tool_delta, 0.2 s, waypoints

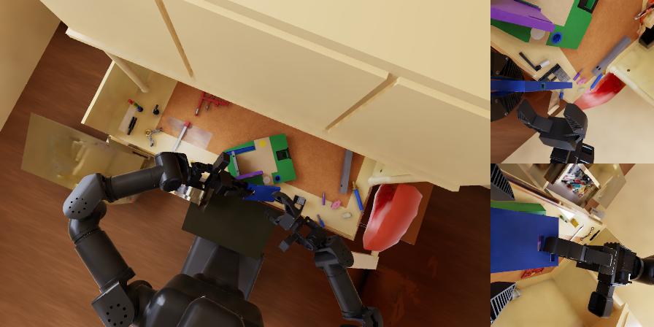R 88 975 -28, -74 28 61, 25 -73 64, 93. L 21 970 3, 86 44 -26, 9 -64 -76, 12. Camera 1126, 0 99 12, 100 0 0

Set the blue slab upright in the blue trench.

R501500498500500500501 L500500500500500500488
